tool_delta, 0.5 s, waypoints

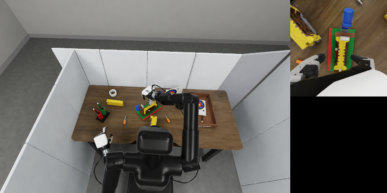R 8 1060 688, -9 99 -8, -65 0 76, 56, tips -5 101 187, -5 177 181, -14 122 115, -33 124 111, -52 127 109. L -286 1121 453, 17 50 85, -42 -74 52, 57, tips 10 102 184, 8 179 179, 17 124 115, 36 124 110, 55 128 108. Camera 1253, -1 82 57, 100 1 0

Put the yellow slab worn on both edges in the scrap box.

R479514548500501503499t500500500i500499500 L500500500501500500507t500501500i500499500
